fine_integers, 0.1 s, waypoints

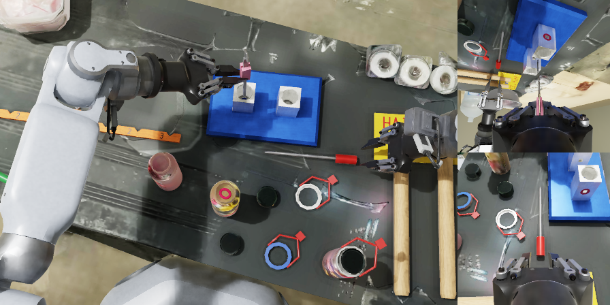R 461 -222 63, -7 43 -90, 99 16 -1, 32. L 507 43 204, 40 -75 -52, 87 49 -4, 11. Camera 165 -23 1134, 21 6 -98, 26 -97 0
46058,-22162,6253,-17984,-21042,-4038,3179,50745,4302,20379,10858,19064,-6583,1096

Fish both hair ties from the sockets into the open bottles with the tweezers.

46053,-22169,6247,-18099,-21020,-3968,3184,51441,4498,20007,11018,19073,-6522,0
